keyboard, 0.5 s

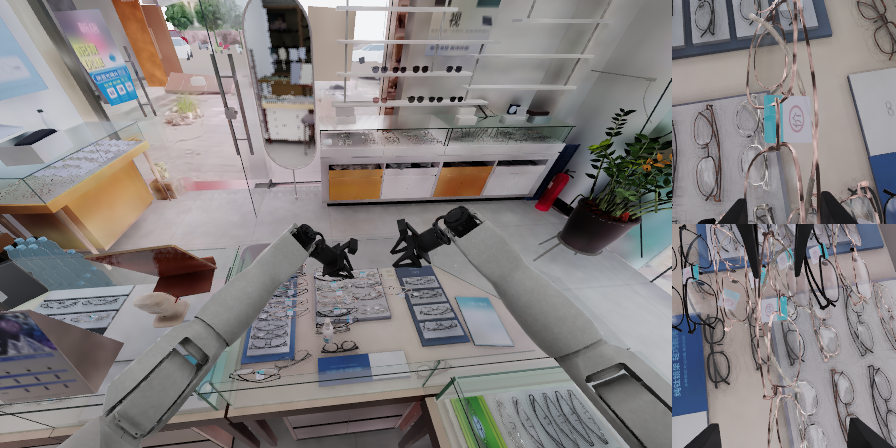R 186 542 494, -71 71 5, 7 0 100, 49. L 50 620 499, 70 71 -5, -7 0 -100, 28. Base. Camera 713, 0 64 77, 100 -1 0

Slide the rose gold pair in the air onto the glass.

R> a4 r1 s2 q1 L> d1 r1 w2 x6
